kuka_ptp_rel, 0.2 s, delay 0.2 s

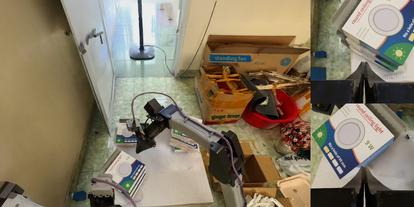R joints 40 121 106 -56 -58 -53, 259 78 159, -42 76 -50, 91 35 -24, 0. L joints -103 68 45 -90 -58 -116, 100 176 149, 88 1 -48, 1 -100 -2, 0. Camera -60 16 835, 66 -2 -75, -1 -100 2

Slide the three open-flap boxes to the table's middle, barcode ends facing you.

R: PTP_REL {A1 0.13, A2 1.01, A3 -5.35, A4 7.01, A5 0.11, A6 0.81}
L: PTP_REL {A1 0.47, A2 2.54, A3 -4.87, A4 8.84, A5 -0.24, A6 1.30}
